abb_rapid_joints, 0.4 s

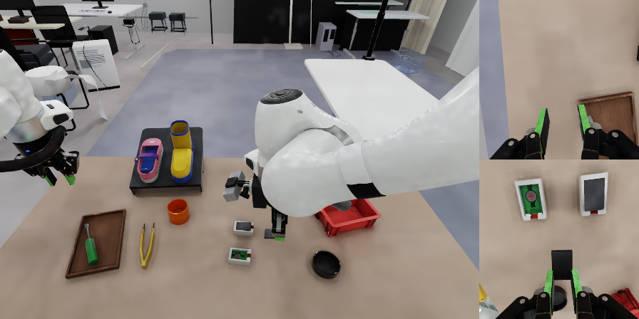R joints 96 -3 -54 -131 -7 125 -31, 373 -89 80, -1 -10 -99, 98 -17 1, 25. L joints -30 -16 35 -138 17 134 -11, 503 475 125, 16 6 -99, 14 -99 -4, 41. Camera -19 15 599, 79 -1 -61, -1 -100 1
T_ROB_R: MoveAbsJ [96.0,-2.6,-53.6,-130.7,-7.2,125.0,-30.5], vmax, fine, tool0;
T_ROB_R: g_MoveTo 25.0;
T_ROB_L: MoveAbsJ [-29.9,-15.8,35.5,-138.0,16.8,134.5,-10.6], vmax, fine, tool0;
T_ROB_L: g_MoveTo 41.4;

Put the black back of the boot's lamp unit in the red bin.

T_ROB_R: MoveAbsJ [86.5,-14.3,-58.7,-136.5,-17.6,126.8,-30.0], vmax, fine, tool0;
T_ROB_R: g_MoveTo 0.1;
T_ROB_L: MoveAbsJ [-21.8,-23.3,16.7,-153.5,35.7,145.1,-54.0], vmax, fine, tool0;
T_ROB_L: g_MoveTo 41.3;
